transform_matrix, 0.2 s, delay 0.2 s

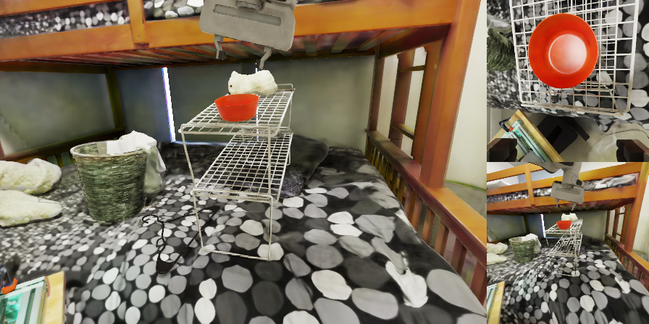R 566 64 540, -18 20 -96, 67 -70 -27, 76. Camera 251 -450 491, 50 82 -30, 85 -53 -4
matrix: 0.724 0.667 -0.175 0.566 0.690 -0.696 0.200 0.064 0.011 -0.265 -0.964 0.540; gripper: 0.076

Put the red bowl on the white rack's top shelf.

done
